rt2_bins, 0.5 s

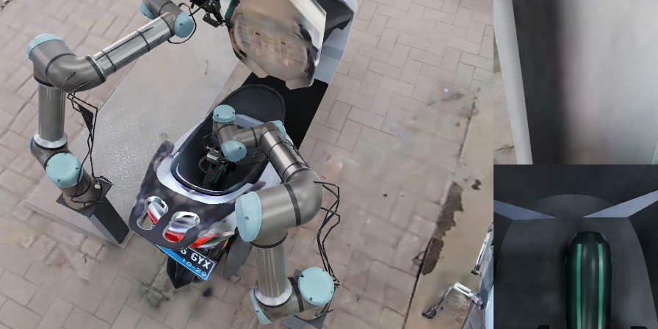R 298 8 604, -19 0 -98, 3 100 0, 58. L 689 122 1007, 15 -86 -49, -96 0 -29, 72. Camera -351 -410 2066, 43 20 -88, 42 -91 0

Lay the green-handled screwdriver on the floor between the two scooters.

0 126 128 122 127 130 130 86 128 128 128 128 128 128 163
